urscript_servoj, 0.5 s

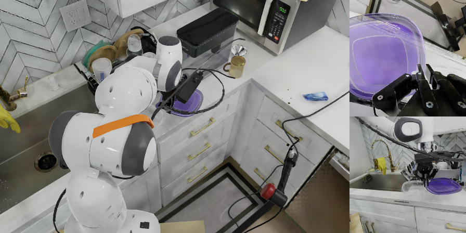R joints -6 -1 -14 -124 0 124 -77, 503 -179 102, 0 0 -100, -84 55 0, 13. Camera -263 -153 1026, 62 -4 -78, -6 -100 0
servoj([-0.1000, -0.0201, -0.2443, -2.1651, 0.0073, 2.1622, -1.3467])
rq_move(217)

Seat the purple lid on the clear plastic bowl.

servoj([-0.0965, -0.0162, -0.2449, -2.1529, 0.0026, 2.1503, -1.3389])
rq_move(254)
